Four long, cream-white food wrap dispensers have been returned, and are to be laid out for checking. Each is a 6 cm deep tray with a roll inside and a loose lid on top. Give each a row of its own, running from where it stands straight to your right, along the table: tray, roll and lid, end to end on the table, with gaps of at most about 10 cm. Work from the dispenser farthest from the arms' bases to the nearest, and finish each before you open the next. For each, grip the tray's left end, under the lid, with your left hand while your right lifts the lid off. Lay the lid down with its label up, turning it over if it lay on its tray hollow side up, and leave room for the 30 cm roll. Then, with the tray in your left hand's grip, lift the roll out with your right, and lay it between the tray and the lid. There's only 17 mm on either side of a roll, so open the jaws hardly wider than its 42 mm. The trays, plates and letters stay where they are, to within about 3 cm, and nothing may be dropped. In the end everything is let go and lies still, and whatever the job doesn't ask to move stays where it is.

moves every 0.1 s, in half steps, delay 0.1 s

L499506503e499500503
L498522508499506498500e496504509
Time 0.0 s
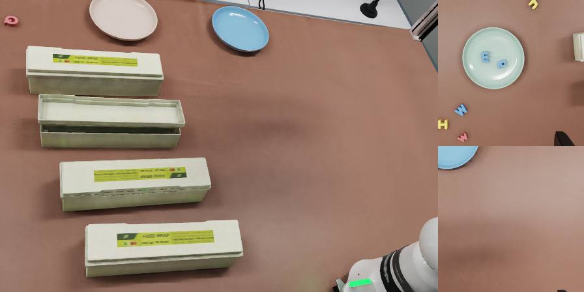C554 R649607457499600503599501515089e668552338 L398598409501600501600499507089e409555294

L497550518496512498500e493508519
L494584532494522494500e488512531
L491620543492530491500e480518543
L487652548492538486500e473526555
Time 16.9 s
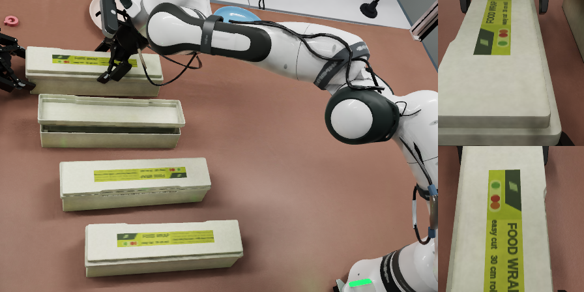C554 R490709434449585488478500598089e615624372 L457717427584551519522500403089e358621325

R500494500 L501496502
L501494502
R502500496 L501494502
L503494501
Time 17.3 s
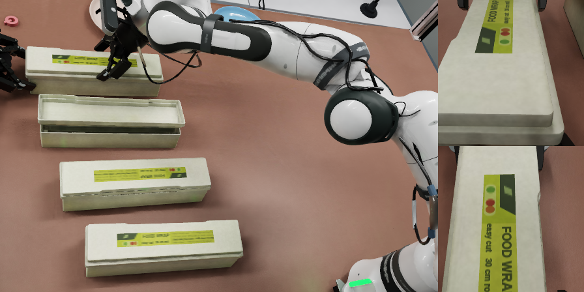C554 R489708435449585489478500598089e615624372 L457717427584551520523500403089e358622325

L502496499
hold
hold
hold
R502500499499498498460 L499498498500500500460
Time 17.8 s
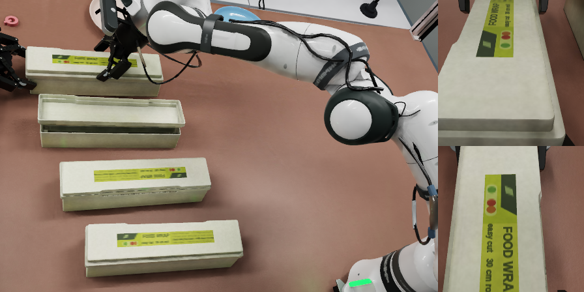C554 R489708435449585489478500598089e615624372 L458717428584550520523500403089e358622325

R502500499499498498460 L499498498500500500460
R500498500500500500460 L499498498500500500460
R498498501500500500460 L499498498500500500460
R498498501501500502460 L499498498500500500460
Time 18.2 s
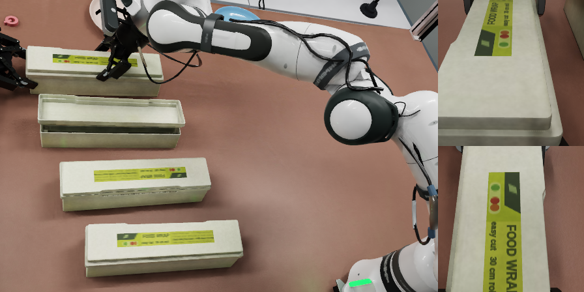C554 R490708434450585488477501597080e615624372 L458717428584550520523500403081e358622325

R498498501501500502460 L499498498500500500460
hold
hold
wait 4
R504478500
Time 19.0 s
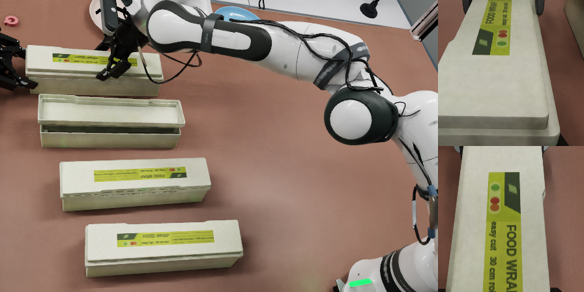C554 R489708435449585488478500598080e615623372 L458717428584550520523500403081e358622325

R512456500
R532436502
R554422504
R562428501
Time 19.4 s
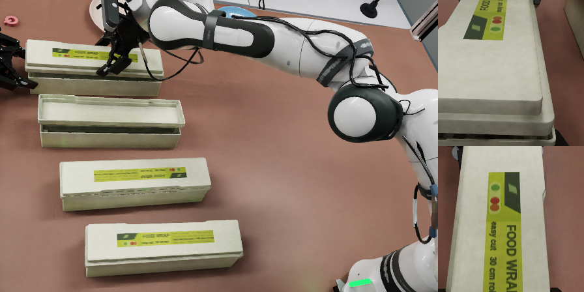C554 R490702437448585490478498598080e617619373 L458717428584550520523500403081e358622325

R582448499494498499490
R595470498494498499490
R601486496494498499490
R606492496493498500490
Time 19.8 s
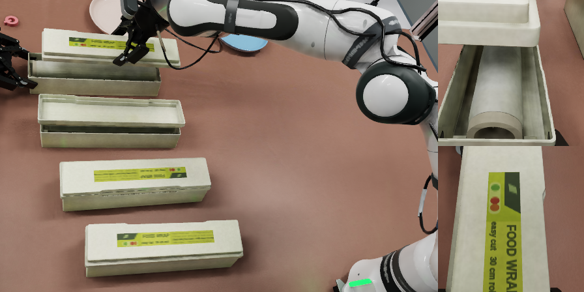C554 R502696440450586491478498598080e625607376 L457717428584550520523500403081e358622325

R607492495494500501490
R603488495495500503490
R605486494495500503490
R603486492495500503490
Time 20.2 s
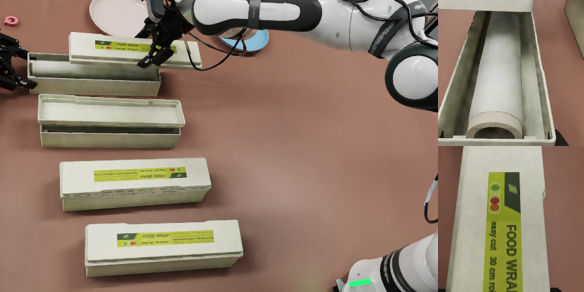C554 R516697443450586491479498598080e634598378 L457717428584550520523500403081e358622325

R602486493
R601486496
R599484497
R598484498
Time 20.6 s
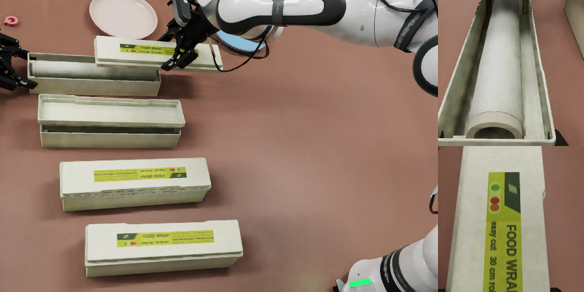C554 R529697445450586490479499598080e642592379 L457717428584550520523500403081e358622325

R598484498
R599484500
R596484499
R595484502
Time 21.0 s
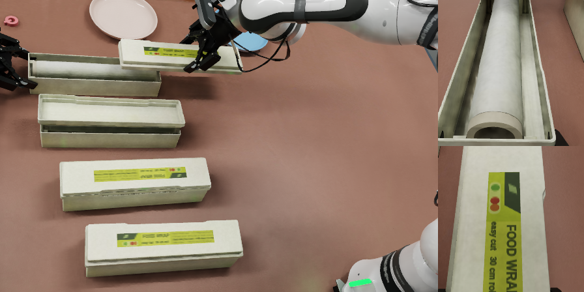C554 R546697448450586490478499598080e652586380 L457716427584550520523500403081e358622325

R595484502
R593484501498502504490
R593486501
R593486501
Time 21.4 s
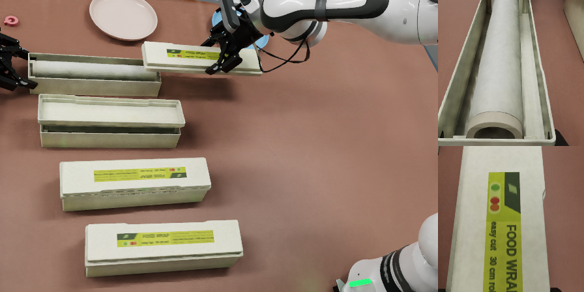C554 R558698451450586490479499598080e658583379 L457716427584550520523500403081e358622325

R590486501496502505490
R592488500496502505490
R592488500496502505490
R590488501495502503490
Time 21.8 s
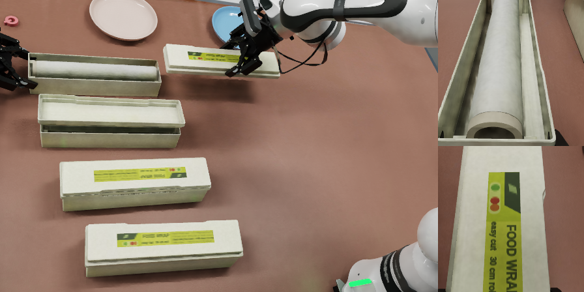C554 R573699454450586491480499598080e665580378 L457716427584550520523500403081e358622325

R589488499495500503490
R589488499495500503490
R587488500496500505490
R589490499496500505490
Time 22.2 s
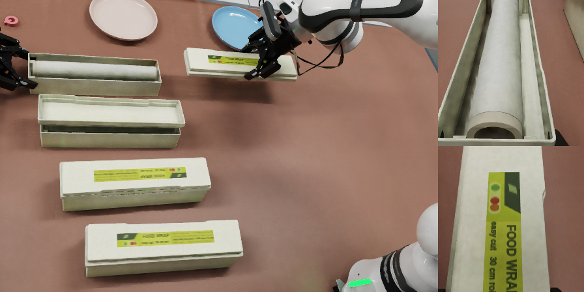C554 R589700457451586491480499598080e673579378 L457716427584550520523500403081e358622325

R590490501496500505490
R587492500494500506490
R585492501494500506490
R586494503496500505490
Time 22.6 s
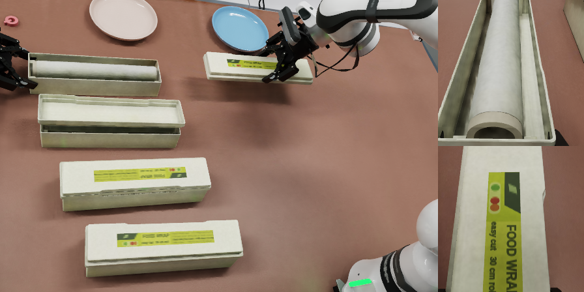C554 R602702459451586491480499598080e678578377 L457716427584550520523500403081e358622325

R585496504496500505490
R586498506496500505490
R586502506496500505490
R585502508496500505490
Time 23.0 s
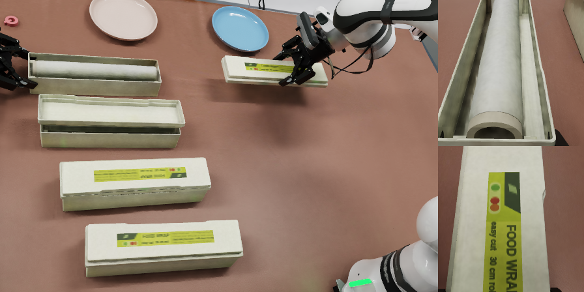C554 R617704461450586491480499598080e684578376 L457716427584550520523500403081e358621325

R585504508496500505490
R585506511497500507490
R582506515497498507490
R584508518497498507490
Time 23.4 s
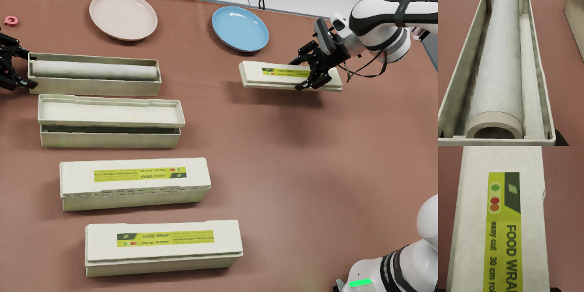C554 R632706462451587491481500598080e689578375 L457716427584550520523500403081e358621325

R584510521497498507490
R581512525497498507490
R582516527497498507490
R583520528497498507490
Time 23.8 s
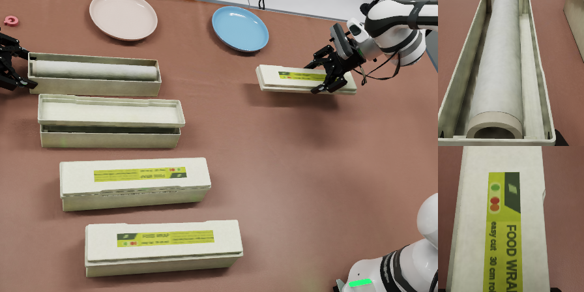C554 R644707464451587491481500598080e693579375 L457716427584550520523500403081e358621325

R583520528497498507490
R575530526497498507490
R564536524497498507490
R550538521499498506490
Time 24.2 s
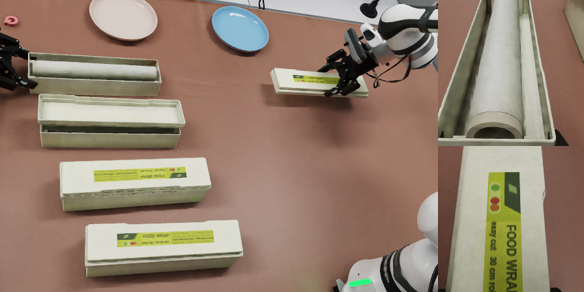C554 R658711467450586491481500598080e698583376 L457716427584550520523500403081e358621325

R538534519499498506490
R524532516499496506490
R513530513498496504490
R506526510498498504490
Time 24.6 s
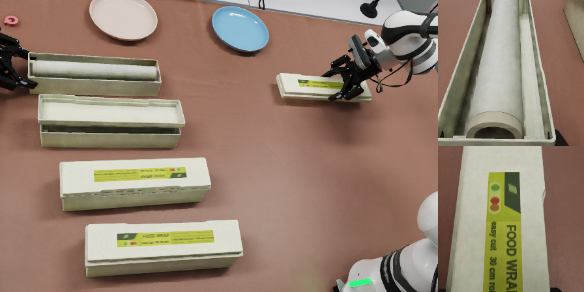C554 R663716468450586491481500598080e700587378 L457716427584550520523500403081e358621325

R504524510
R504524510
R505524511
R505520511
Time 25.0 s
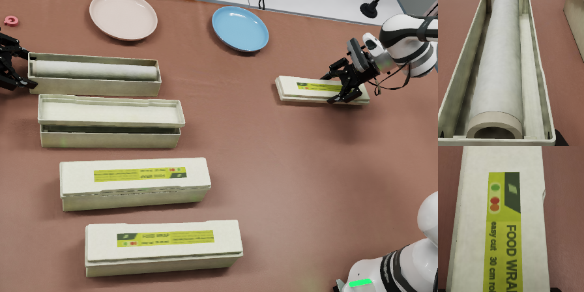C554 R663719468450586490481500598080e701589379 L457716427584550520523500403081e358621325

R503516512
R501512513
R501510513
R501510513
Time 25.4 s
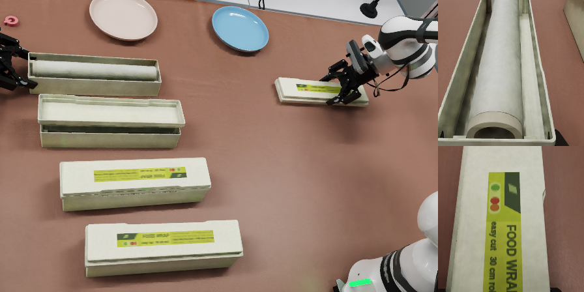C554 R664720468449586490481500598080e701590380 L457716427584550520523500403081e358621325

R502510511
R500508507
R499506503
R499504503
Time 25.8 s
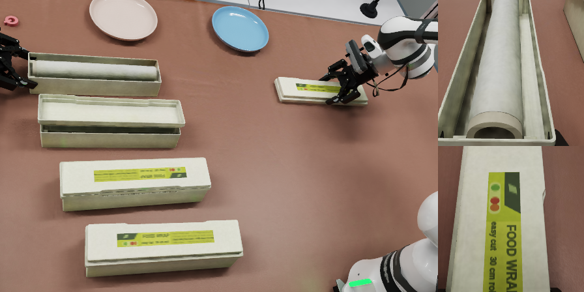C554 R664721469449585490481500598080e702592380 L457716427584550520523500403081e358621325

hold
hold
hold
hold
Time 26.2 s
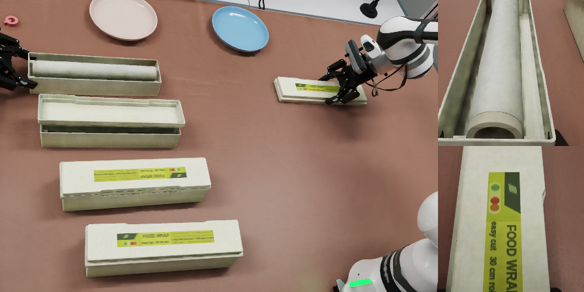C554 R664722470449585490481500598080e702592381 L457716427584550520523500403081e358621325

hold
hold
hold
R501500497500500500514
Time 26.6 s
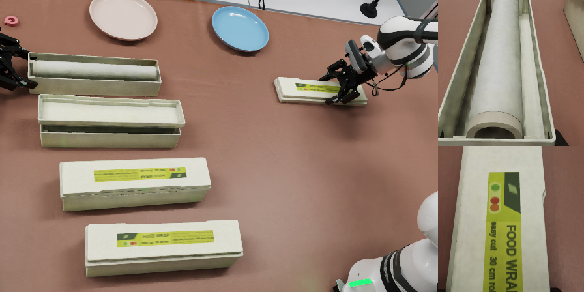C554 R664722469449585490481500598080e702592381 L457716427584550520523500403081e358621325

R501500497500500500509
R502500499500500500509
R502498499500500500508
R502476499
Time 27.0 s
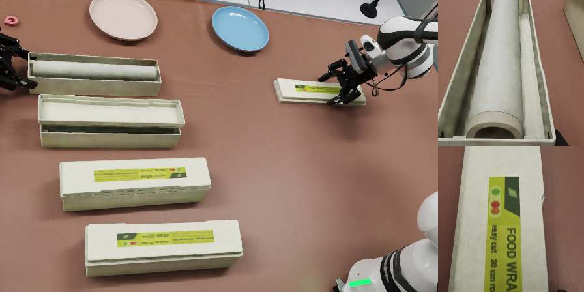C554 R664722469449585490480500598089e702592381 L457716427584550520523500403081e358621325

R502454499
R496428498
R491404494
R477392489
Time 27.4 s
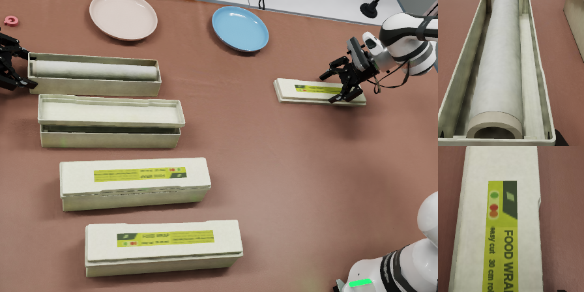C554 R664717471449585489479500598088e701590380 L457716427584550520523500403081e358621325

R463390483
R443406472
R426424464497506502500
R413448458495506503500
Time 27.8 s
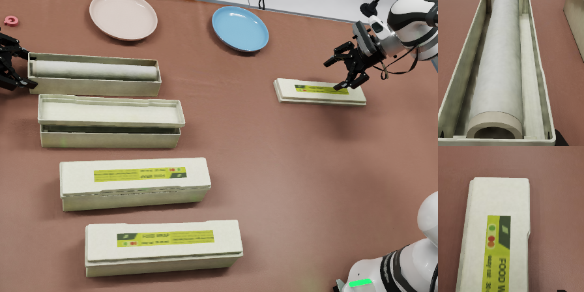C554 R659705471450586489477499597088e698584377 L457716427584550520523500403081e358621325

R405466458497506502500
R403480461497508502500
R402488467498508501500
R403490469500510500500
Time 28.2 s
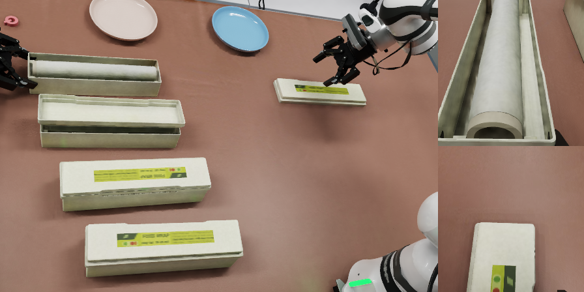C554 R644701467449585487476501597088e694580375 L457716427584550520523500403081e358621325

R406490469500510500500
R406490469500510500500
R408488470500510500500
R408488470500510500500
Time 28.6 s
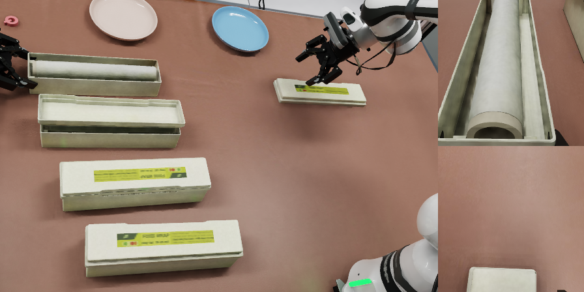C554 R631701464448584486475501597088e690580376 L457716427584550520523500403081e358621325

R410488469500510500500
R410488469500510500500
R410488469500510500500
R411488470500510500500
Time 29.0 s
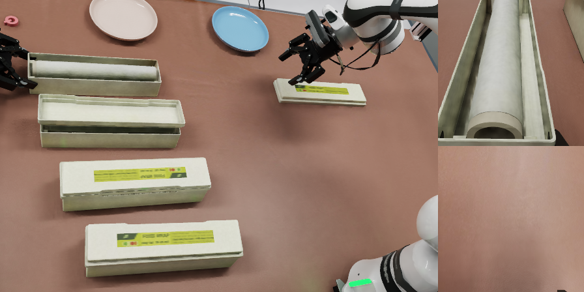C554 R617702461448584486475501597088e685579377 L457716427584550520523500403081e358621325

R409488472501510502500
R409488472501510502500
R409490472501510502500
R410492473500510500500
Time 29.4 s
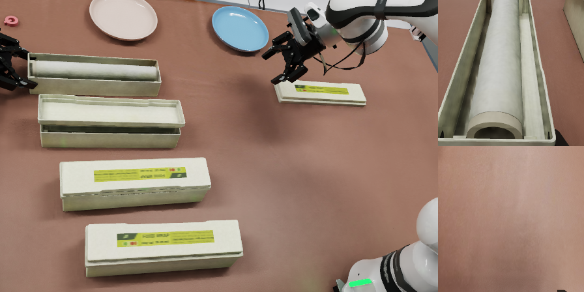C554 R601701458448584486475500597088e679579378 L457716427584550520523500403081e358621325

R409494474498510501500
R407494475498508501500
R406496478499508503500
R404496482499510503500
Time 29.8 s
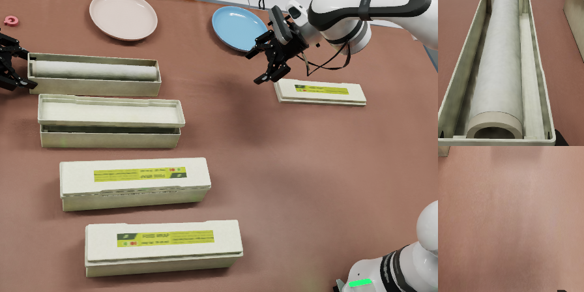C554 R590701454449585486475500597088e674579378 L457716427584550520523500403081e358621325

R403498485499510503500
R401500488499510506500
R402502490499508506500
R401506493499508506500
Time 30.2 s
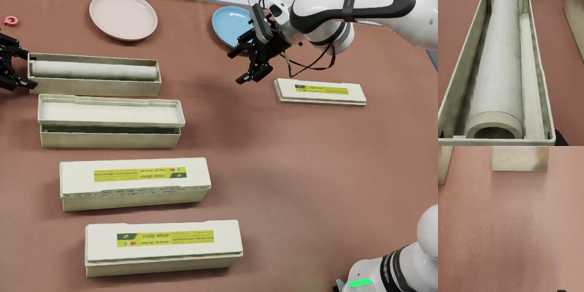C554 R576700450449585486475500597088e668580379 L457716427584550520523500403081e358621325

R401506493498510504500
R402506495499510503500
R402508495499508503500
R402508495501508502500
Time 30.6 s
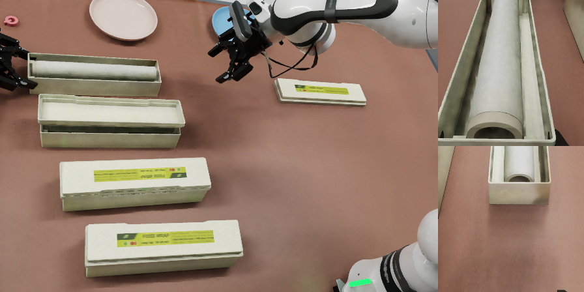C554 R561700447447584486475500597088e662583380 L457716427584550520523500403081e358621325

R405508495500508500500
R406508497500508500500
R405508498500506500500
R405508498501506502500
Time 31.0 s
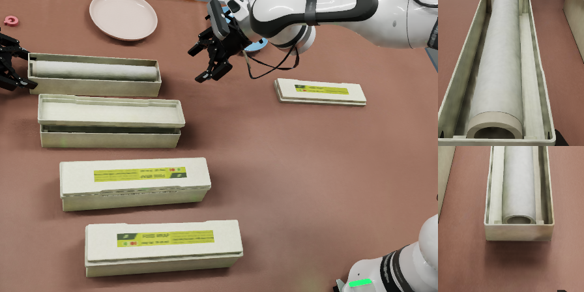C554 R547701444447584486475501597088e654586381 L457716427584550520523500403081e358621325

R402508497501506502500
R402510497501508502500
R402508497501508502500
R402508497501508502500
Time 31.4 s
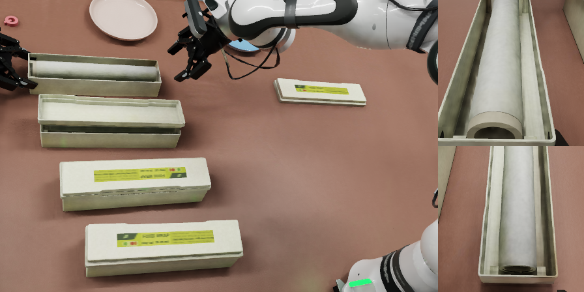C554 R534701441447583485475501597088e646591381 L457716427584550520523500403081e358621325

R400506498501506502500
R400506498499506503500
R399506497499506503500
R401506496498506501500
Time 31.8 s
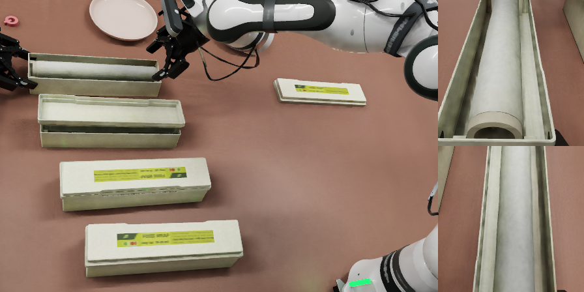C554 R518702438446583486475500597088e637597380 L457716427584550520523500403081e358621325

R408506496498506501500
R427504500498506501500
R438504503
R449502506
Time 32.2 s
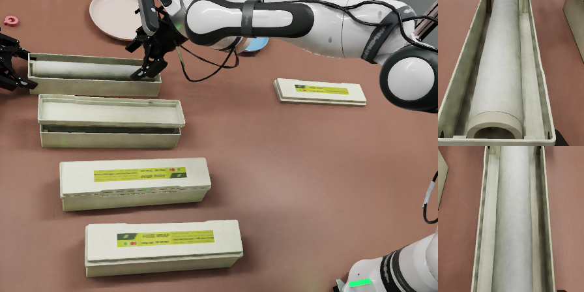C554 R507702436446583486475500597088e630603378 L457716427584550520523500403081e358621325

R454500505
R458500505
R467500504
R472500504
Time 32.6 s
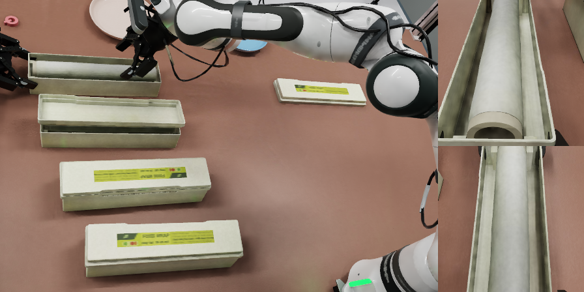C554 R501703436446583486475500597088e626608377 L457716427584550520523500403081e358621325

R474500504
R473498502
R473498502
R471498502
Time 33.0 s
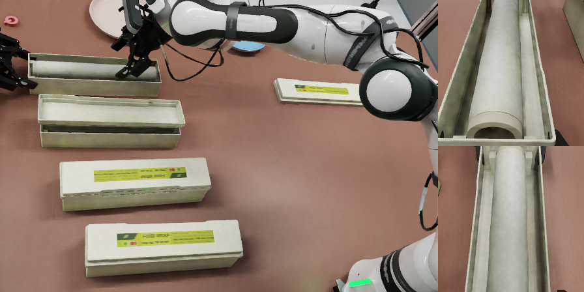C554 R499703435446583486475500597088e624610377 L457716427584550520523500403081e358621325

R476498503
R482498504
R486498504
R492498505
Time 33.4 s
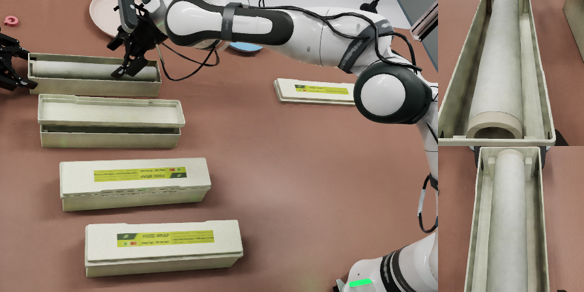C554 R497703435446583486476500597088e623612376 L457716427584550520523500403081e358621325

R493498504
R496500500
hold
hold
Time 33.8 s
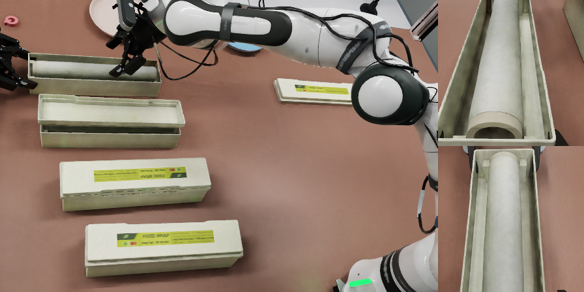C554 R496703436445583487477500597088e622613376 L457716427584550520523500403081e358621325

hold
hold
hold
R496506500500500500460
R491512501500498500460
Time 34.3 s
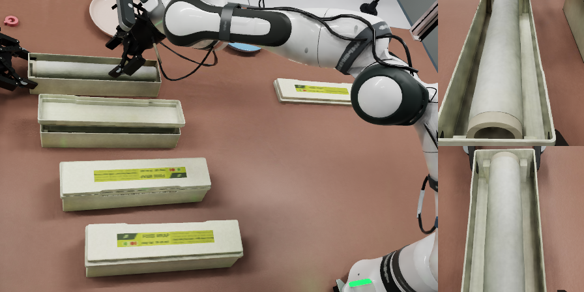C554 R496703436445583487477501597088e622613376 L457716427584550520523500403081e358621325

R488518500500498500460
R484522501501498502475
R487518501501500502492
R490512504
